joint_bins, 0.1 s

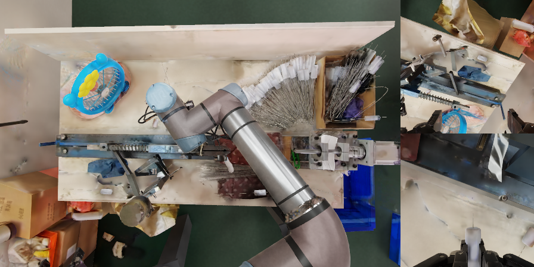R joints 104 -53 77 -111 -89 15, 650 -3 86, -4 -1 -100, 1 100 -1, 16. L joints 72 -126 112 -102 -82 -16, 372 356 416, 45 -1 -89, 0 100 -1, 87. Camera 533 -90 965, 1 4 -100, -34 -94 -5

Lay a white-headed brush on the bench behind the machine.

127 129 131 123 128 134 1 128 128 128 128 128 128 254
